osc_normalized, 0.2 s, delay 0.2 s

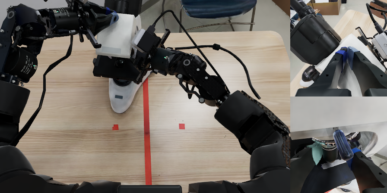R 442 51 221, 58 74 -34, 81 -52 27, 31. L 437 78 350, 45 -82 -36, -88 -48 0, 0. Camera -1 13 801, 45 -1 -89, -1 -100 0

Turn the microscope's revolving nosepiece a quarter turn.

[0.001, -0.005, -0.002, 0.035, -0.064, -0.203, 0.38, 0.000, 0.000, -0.003, 0.000, 0.000, 0.000, 1.00]
